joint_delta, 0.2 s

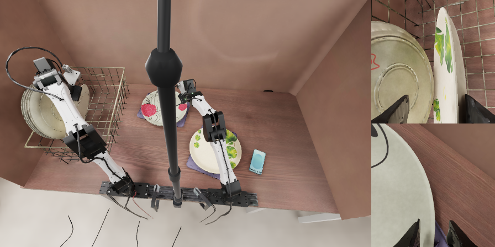R joints 24 151 131 -24 -1 -18, 621 25 69, 65 30 -70, 58 -79 19, 21. L joints 39 106 126 -76 5 44, 346 528 329, 48 30 -82, 2 -94 -33, 48. Camera -180 -30 964, 54 2 -84, 8 -100 2

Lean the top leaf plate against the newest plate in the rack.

R500500500500500500499 L503509487559404588515
